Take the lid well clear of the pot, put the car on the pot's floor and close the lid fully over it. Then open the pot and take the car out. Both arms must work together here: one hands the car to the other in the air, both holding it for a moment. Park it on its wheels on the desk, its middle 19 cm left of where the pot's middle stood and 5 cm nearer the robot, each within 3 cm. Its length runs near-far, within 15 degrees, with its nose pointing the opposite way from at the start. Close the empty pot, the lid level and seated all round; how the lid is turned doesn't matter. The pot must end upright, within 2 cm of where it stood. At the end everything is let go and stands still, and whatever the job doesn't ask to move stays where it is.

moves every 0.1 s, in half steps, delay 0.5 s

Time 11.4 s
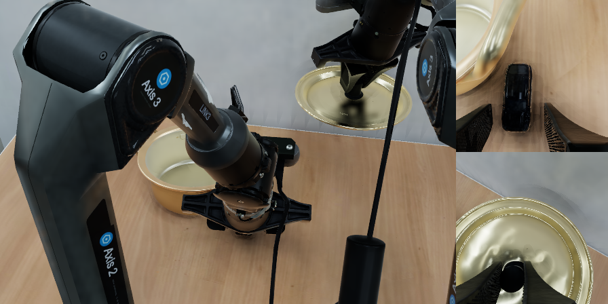C537 R545603431487592536594500535022 L506640396503585553600501491051

hold
L500502500500500500460
L500502500500500500460
L500502498498500500465
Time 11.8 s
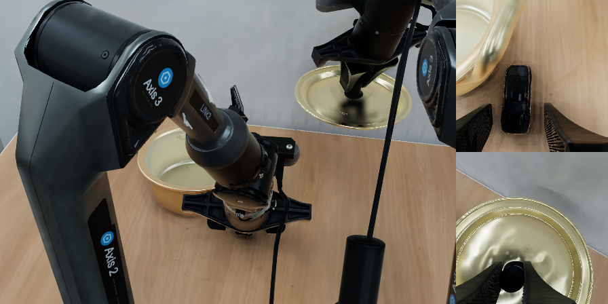C537 R545603431486592536594500535022 L506640396504585553600501491051

L500500498498500500473
L500500498500500500473
L500500498500500500473
hold
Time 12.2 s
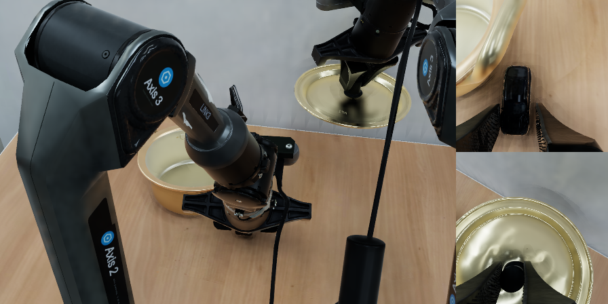C537 R545602431486592536594501535022 L506640396504585553600500491028

hold
hold
hold
L501490471
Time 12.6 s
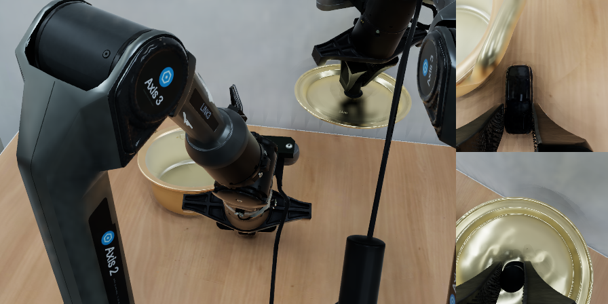C537 R545602431486592536594501535022 L506640396504585553600500492028

L504480444
L506476440
L505472434
L504468428
L504466420
L500476445
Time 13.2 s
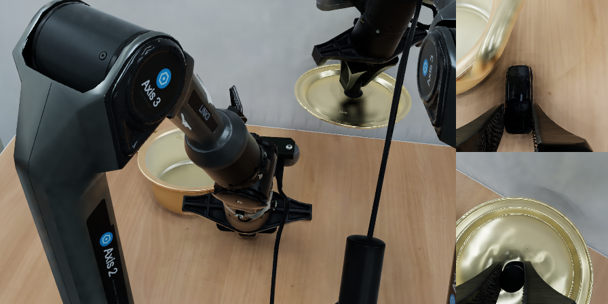C537 R545602431486592536594501535022 L507639393505585552600500491028

L496458464498492502490
L496434476498490502490
L498424480498490502490
L500416486498490500490
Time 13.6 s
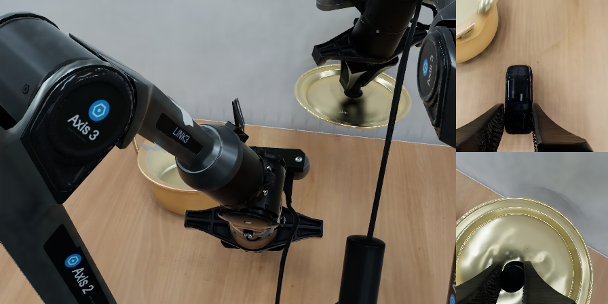C537 R545602431486592536594501535022 L509634381505585553600499491028

L498412490498490500490
L499416494498490500490
L492420510496482501490
L484422525496474499490
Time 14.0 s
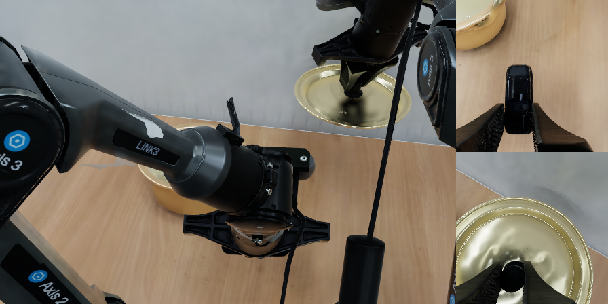C537 R545602431486592536594501535022 L508626376502585552600501496028

L484438525496476499490
L475466541496472499490
L468492559494466501490
L473500554494472501490
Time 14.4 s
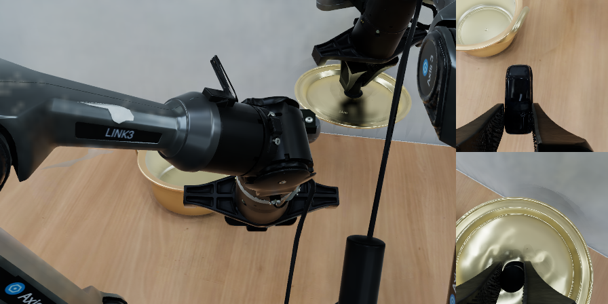C537 R545602431486592536594501535022 L508614376498586551600501503028

L476502559496470499490
L475504567495468497490
L478504561497472496490
L477504565497470496490
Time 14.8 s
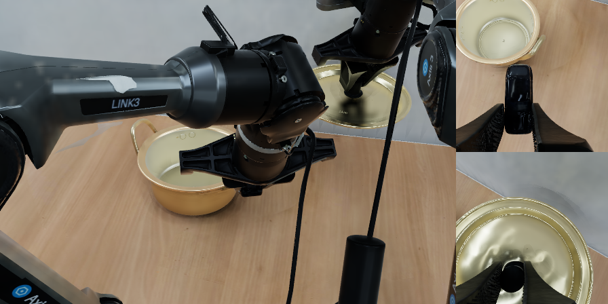C537 R545602431486592536594501535022 L504607382490587548598500521028

L476506571497466496490
L481504562499470496490
L478504559499470496490
L479504554497470496490
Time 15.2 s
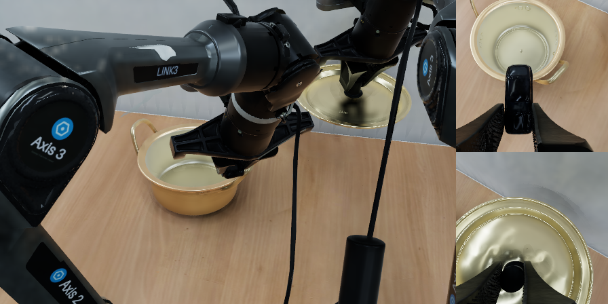C537 R545602431486592536594501535022 L498608393480589541592502540028

L481502552497472496490
L483502540497476496490
L483500531498480498490
L486500527498482498490
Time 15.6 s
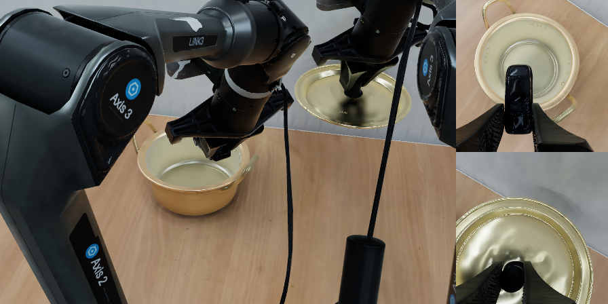C537 R545602431486592536594501535022 L495610402475590537585502553028

L490498522500484498490
L491498520500486498490
L493498518500488498490
L493498516500490500490
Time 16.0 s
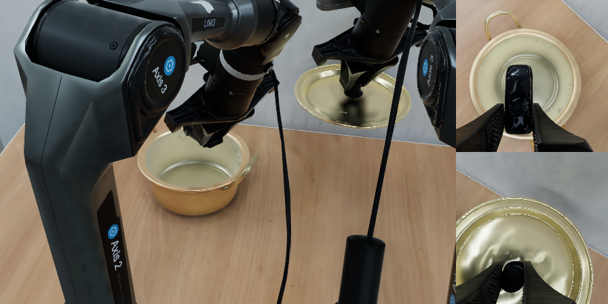C537 R545602431486592536594501535022 L492611410472591532577501564028

L493498516500490500490
L492498514500490500490
L495496509500492500490
L497494505500494500490
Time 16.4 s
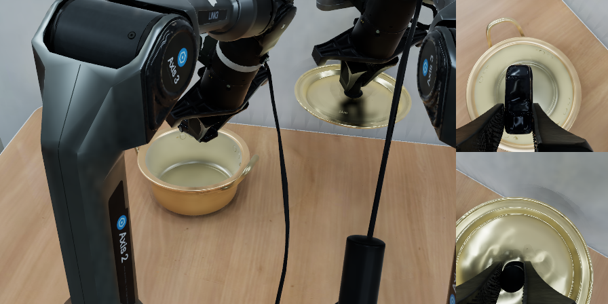C537 R545602431486592536594501535022 L490612413471591529573501569028

L498494502
L498494502
L500496502
L500496502
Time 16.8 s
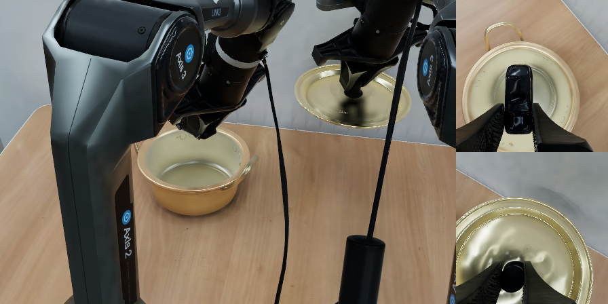C537 R545602431486592536594501535022 L489612415469591528570502571028

hold
hold
hold
hold
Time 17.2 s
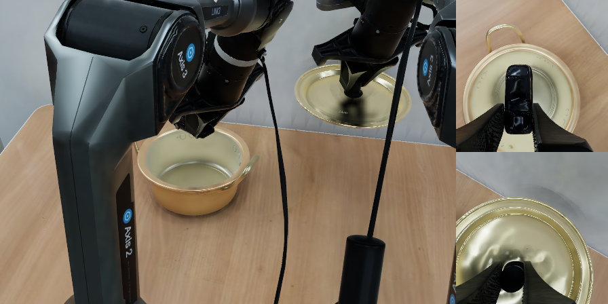C537 R545602431486592536594501535022 L489612415469591528570502572028

hold
L494526503
L489554508
L490580510
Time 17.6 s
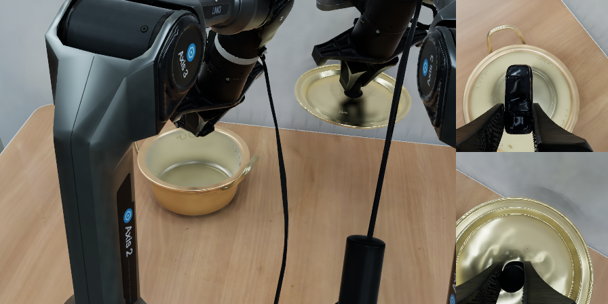C537 R545602431486592536594501535022 L489612415469591527569502573028

L488592512
L490576512
L492574512
L494578509
L495570507
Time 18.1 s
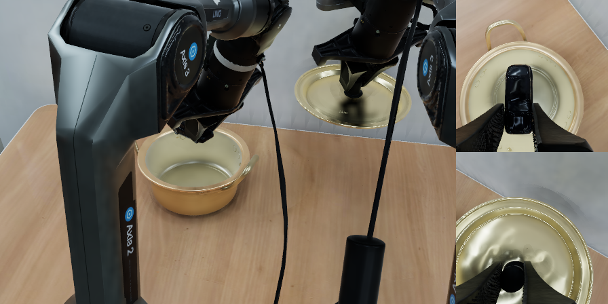C537 R545602431486592536594501535022 L488618416469592526568502574028

L497556505
L499530504
L498514502
L498506500
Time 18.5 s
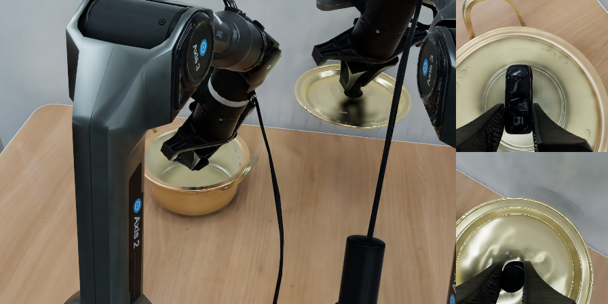C537 R545602431486592536594501535022 L487631417469591526567502574028

L498506498
L498506498
L498506498
L498504498500502500519
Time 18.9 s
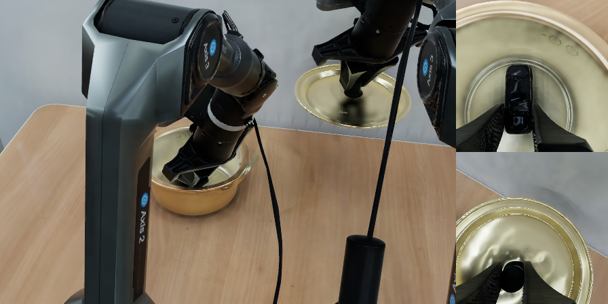C537 R545602431486592536594501535022 L487638418469591526567501574028

L500504498500502500519
L500504498498500500515
hold
hold
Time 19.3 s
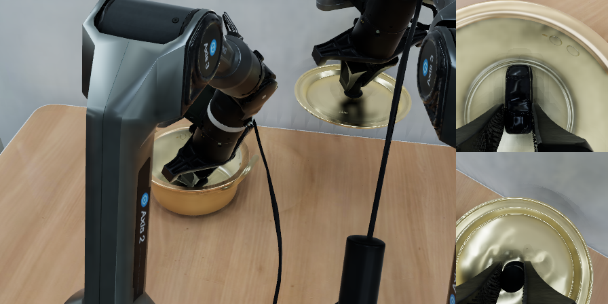C537 R545602431486592536594501535022 L486638418469591527568502573028

hold
L502498502
L504468501
L504438499
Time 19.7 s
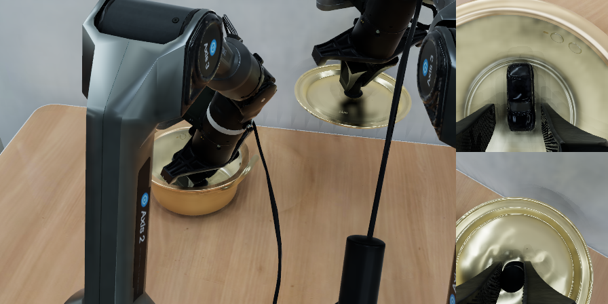C537 R545602431486592536594501535022 L486639417469591527568502573046

L502432498
L506420491
L512414488
L515406483
L514430485
L507430481506510499507
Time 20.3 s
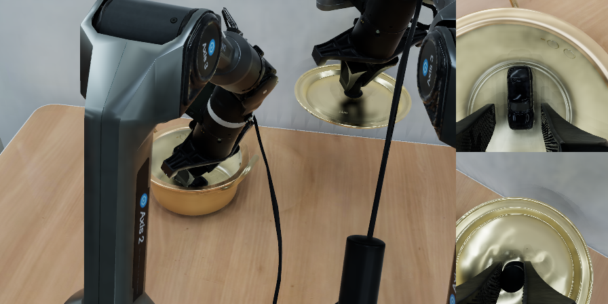C537 R545602431486592536594501535022 L486633418469591527568502573046

L502424477510520500507
L500438480510518500500
L487460482513524504507
L473480483517532505507
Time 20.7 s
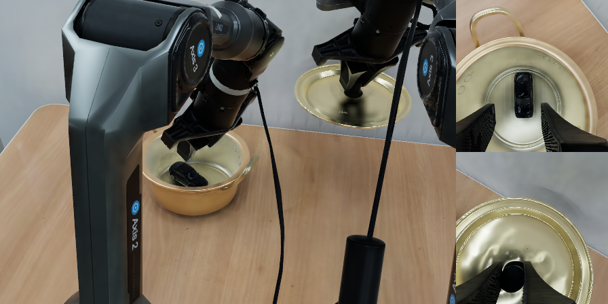C537 R545602431486592536594501535022 L488620417468591527568502573047

L465482488524540508505
L461476497530542507500
L459474499532542509500
L459474499534540510500
